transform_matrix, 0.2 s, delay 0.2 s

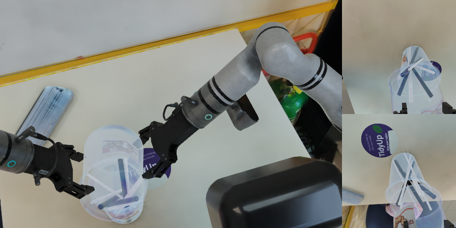R 296 92 261, -4 71 -70, -100 -2 4, 64. L 294 214 279, 0 -53 -85, 100 4 -2, 64. Camera -37 147 954, 50 -16 -85, -31 -95 0
right matrix: -0.014 -0.999 -0.044 0.296 -0.704 -0.021 0.710 0.092 -0.710 0.041 -0.703 0.261; gripper: 0.064
left matrix: -0.042 0.999 -0.001 0.294 0.846 0.035 -0.533 0.214 -0.532 -0.023 -0.846 0.279; gripper: 0.064

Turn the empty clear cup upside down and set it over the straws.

right matrix: 0.040 -0.999 0.003 0.296 -0.771 -0.029 0.636 0.109 -0.635 -0.028 -0.772 0.268
left matrix: -0.008 0.999 0.044 0.292 0.765 0.035 -0.643 0.220 -0.644 0.028 -0.765 0.267
